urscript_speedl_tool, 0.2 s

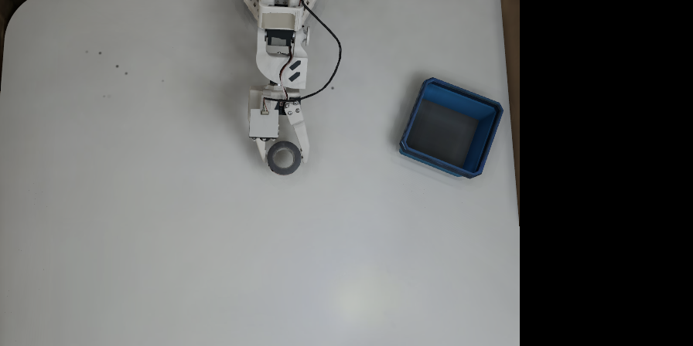R 18 661 153, -5 52 -85, -100 0 6, 43. Camera 723, -1 98 19, 100 1 0

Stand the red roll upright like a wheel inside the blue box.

speedl(in_tool([-0.016, 0.003, 0.007, 0.00, 0.11, 0.00]), a=5)
rq_move(190)
